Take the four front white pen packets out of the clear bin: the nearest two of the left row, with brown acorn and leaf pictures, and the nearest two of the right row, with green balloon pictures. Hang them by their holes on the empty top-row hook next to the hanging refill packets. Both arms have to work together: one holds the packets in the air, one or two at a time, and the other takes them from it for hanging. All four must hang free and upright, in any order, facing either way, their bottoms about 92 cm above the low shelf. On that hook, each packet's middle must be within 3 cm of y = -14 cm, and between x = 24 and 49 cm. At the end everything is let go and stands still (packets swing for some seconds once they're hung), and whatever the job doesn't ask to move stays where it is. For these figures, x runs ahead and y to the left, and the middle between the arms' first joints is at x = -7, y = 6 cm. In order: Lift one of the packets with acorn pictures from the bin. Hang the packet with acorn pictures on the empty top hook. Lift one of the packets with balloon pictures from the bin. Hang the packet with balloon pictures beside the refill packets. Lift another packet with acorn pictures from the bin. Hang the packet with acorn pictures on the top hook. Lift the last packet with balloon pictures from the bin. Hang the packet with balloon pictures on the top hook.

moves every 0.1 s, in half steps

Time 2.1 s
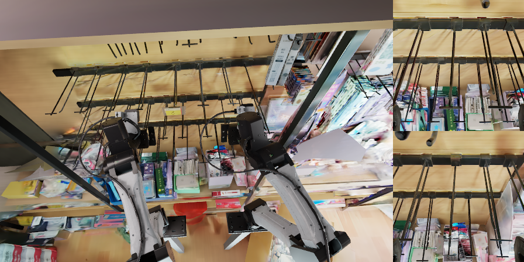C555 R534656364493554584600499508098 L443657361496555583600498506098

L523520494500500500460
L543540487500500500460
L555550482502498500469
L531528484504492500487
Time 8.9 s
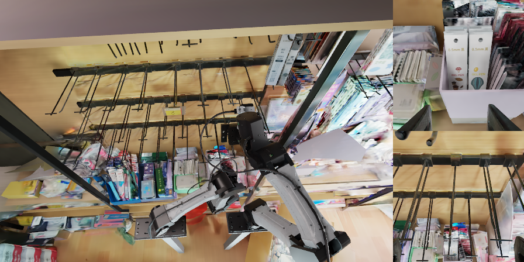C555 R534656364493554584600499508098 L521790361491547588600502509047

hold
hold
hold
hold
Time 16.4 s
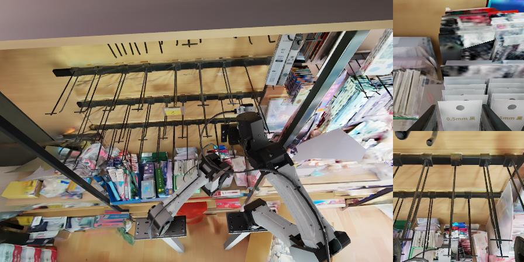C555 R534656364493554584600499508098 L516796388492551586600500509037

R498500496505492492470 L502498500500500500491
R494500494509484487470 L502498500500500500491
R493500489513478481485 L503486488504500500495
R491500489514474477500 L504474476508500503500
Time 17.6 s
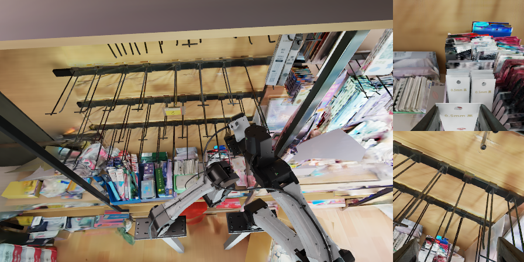C555 R531655360480539590589469533068 L519780372491538592600500509033

R492504495511484485500 L497438462508496501500
R492502493511484485500 L490432471504496500500
R494504494511484483500 L492422475
R494502494513484483500 L494420475
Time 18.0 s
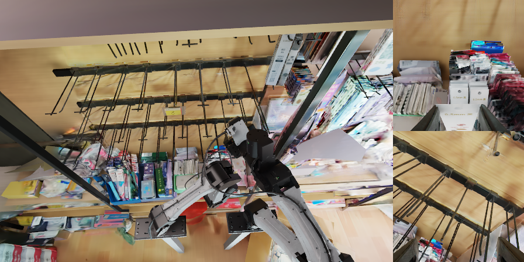C555 R530655359476536590584461538068 L519770369491536593600500510033

R494502494513484483500 L494420475
R494502494513484483500 L494422477500498498500
R494502494513484483500 L492422473496500494500
R492502493513484485500 L490424471495502490500
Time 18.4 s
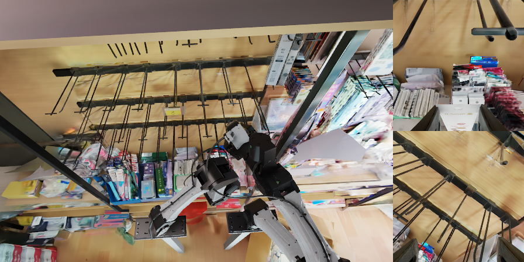C555 R530655358472532591577451541068 L519755367491537592599500510033

R492502493513484485500 L490424469493504485500
R494502496511488489500 L496454474493504487500
R494502496511488489500 L494458475493504483500
R494502496513488487500 L486456473493506481500
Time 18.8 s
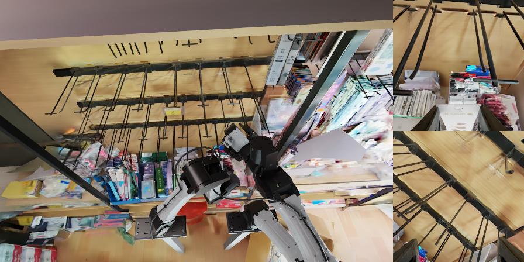C555 R528655357468528591570443542068 L518741364495539592599492509033

R494502494513488485500 L480440470494506477500
R496502494511490489500 L487456479495504484500
R496500494511490489500 L487458479495502482500
R494500494513488489500 L480458476493502479500
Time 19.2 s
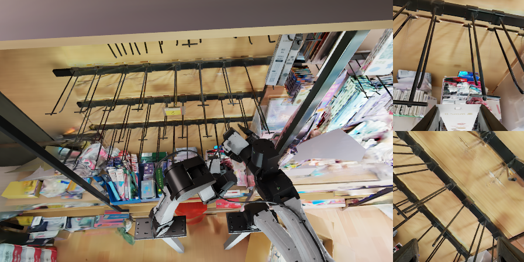C555 R528656356465525590565437542068 L517731362500540592598482508033

R492500493515486487500 L474444476496502474500
R492502493515486485500 L479434480498502468500
R493502491517486483500 L475440482498502470500
R493502491517486485500 L475446484496502470500
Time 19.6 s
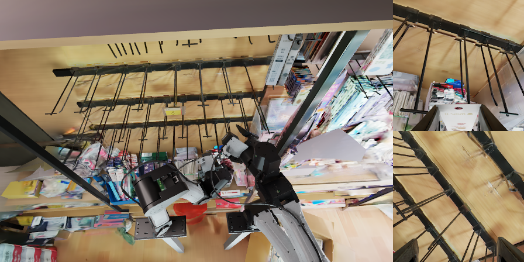C555 R527656355461520590558429541068 L513717360507538592594466506033

R493502491517484483500 L479446484498504468500
R491502489517484483500 L483444487498506466500
R491502489517484485500 L487458487498506472500
R489502489519484485500 L489458487496506470500
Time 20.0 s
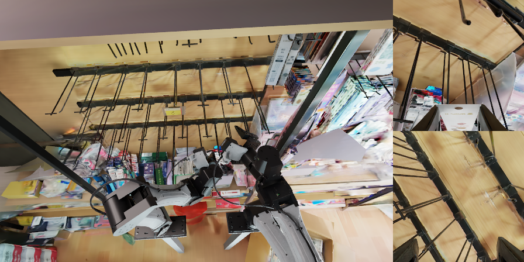C555 R526656353456514589548420537068 L510701358517532593584446504033

R489502489521484483500 L489458485496508468500
R491504489517486485500 L491466487496506472500
R491502489517486483500 L495462490496508470500
R491502489521486483500 L495462490492510467500
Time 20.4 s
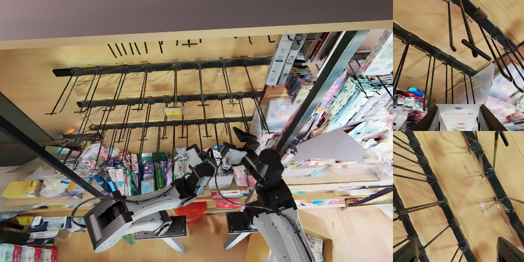C555 R525656352451509587539414531068 L507690357523527593573432501033

R491502489517488487500 L499464492494510470500
R491504489519488485500 L505452492494512466500
R491502489521486485500 L509442493495514462500
R493502489517488487500 L510446495496512466500
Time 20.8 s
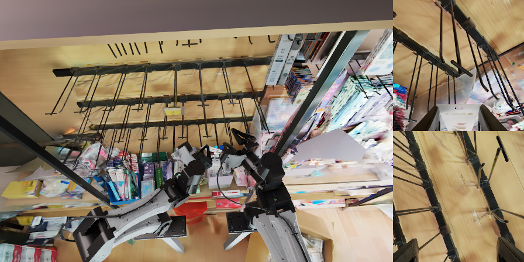C555 R524656351447504585532408524068 L504681356530522593560420500033

R491504487519488485500 L512434495497514462500
R489500487523486486500 L510436495493516461500
R491502489519490487500 L510444495492514467500
R491506489517490487500 L513438493492516465500
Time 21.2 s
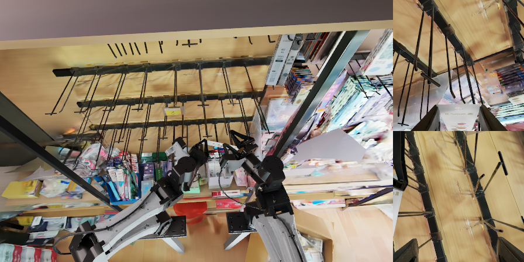C555 R523656349443499582524404516068 L503671355537516591544410498033

R491504489519490487500 L514446495490518467500
R493502489519490487500 L512444495492516465500
R494504494513492491500 L516460495494516475500
R494502494511494493500 L518472495491514479500
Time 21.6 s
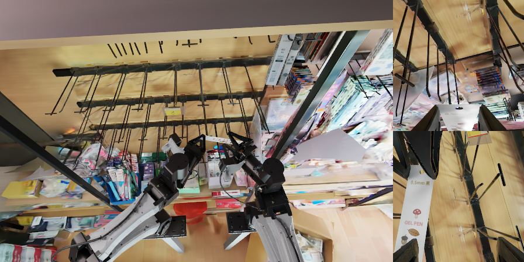C555 R522656348439495579518402508068 L502662354543511590530405497033

R494502494510494495500 L516476497491514481500
R496502494510496495500 L514472497493512481500
R498504494508496495500 L514476497493512485500
R500504496508496497500 L514478497493512487500
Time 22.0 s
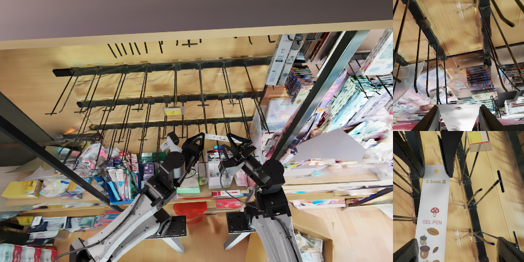C555 R521656347438493578516401504068 L501658354547509588522402498033

R500502496508498497500 L512478499493510487500
R498504496506496496500 L514480499493510487500
R498502496506496496500 L514482499495510488500
R498502498506498498500 L512486501495508490500
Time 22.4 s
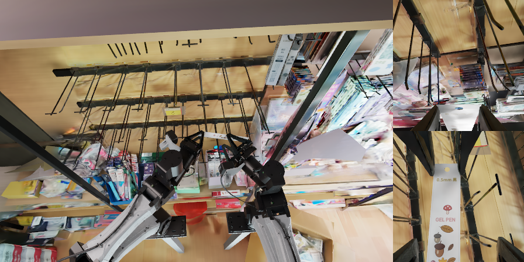C555 R521656347436491577514401500068 L501655353549507587517401499033

L512490501494506494500
L514494501496506496500
L514496501496506498500
L514498503496506498500
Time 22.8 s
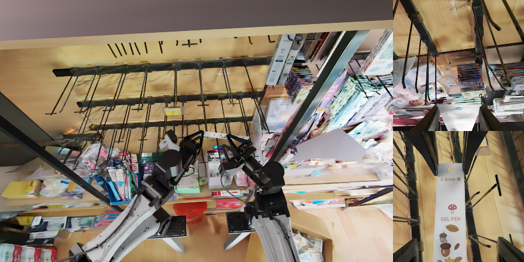C555 R521656347436491576514401499068 L501654353550507586515401499033

L514498503496506498500
L512502503
L508504503
hold
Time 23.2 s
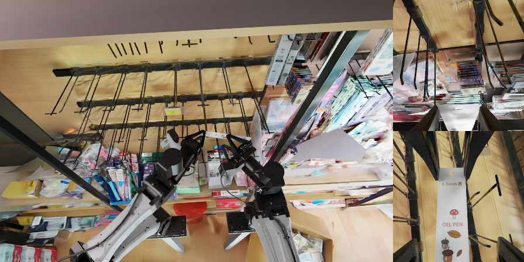C555 R521656347436490576514401499068 L503654353552508585514401500033

hold
hold
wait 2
R489500511498502500500
R478498522498506500500
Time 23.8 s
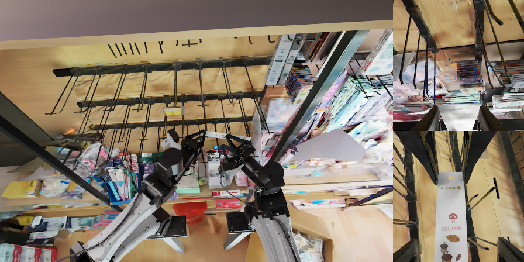C555 R519655346434489575514401498068 L503654353552508585514401500033

R477502534496510498500
R489506543494518498500
R497502540496520498500
R504498528498518498500
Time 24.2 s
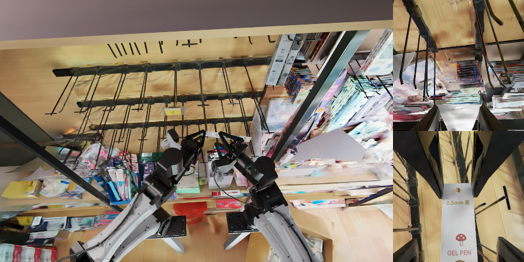C555 R515657350436492576513401501068 L503654353552508585514401500033

R504494524498516500500
R502490522500514500500
R496490524500512500500
R496490524500512500500
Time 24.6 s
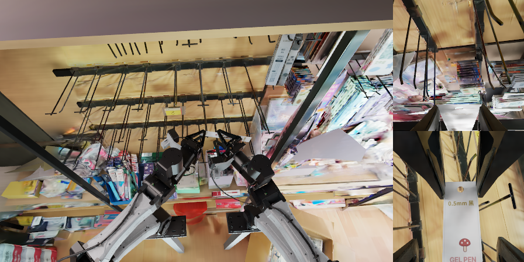C555 R514657352438492578513401501068 L503654353552508585514401500033

R496490524500510500500
R501488518500510500500
R503488512500508498500
R505484508502506500500
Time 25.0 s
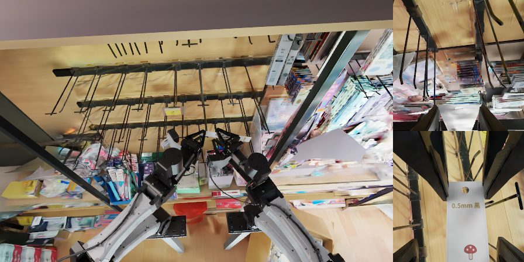C555 R513658354440493580513401502068 L503654353552508585514401500033

R504482506
R504482506
R504484506
R504482504
